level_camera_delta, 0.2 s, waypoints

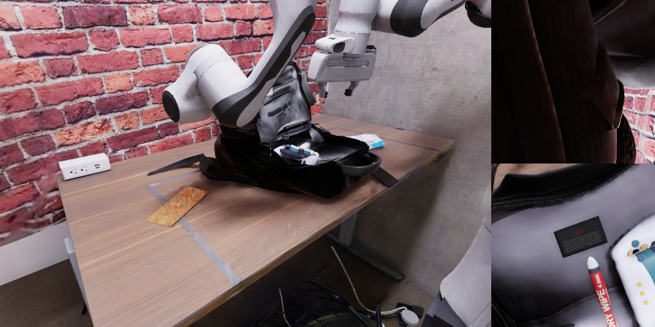R 261 107 755, -7 99 15, -92 -1 -39, 78. L 20 106 762, 64 0 77, -75 23 62, 39. Camera 377, 0 40 92, 100 0 0

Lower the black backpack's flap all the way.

R585492545482509492501 L519496481515501514489
